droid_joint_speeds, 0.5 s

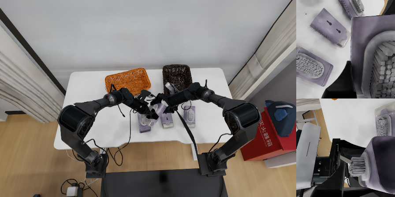R joints 20 95 -54 66 54 -14, 248 -18 234, -6 78 -62, -15 -62 -77, 86. L joints -33 94 -53 -53 46 47, 217 11 208, -10 -66 -74, -65 -52 56, 71. Camera -148 47 1014, 50 -2 -87, -1 -100 1

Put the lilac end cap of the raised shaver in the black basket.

[-0.01, 0.20, -0.18, -0.04, 0.18, 0.00, 0.13, 0.00, 0.00, 0.00, 0.00, 0.00, 0.00, 0.70]
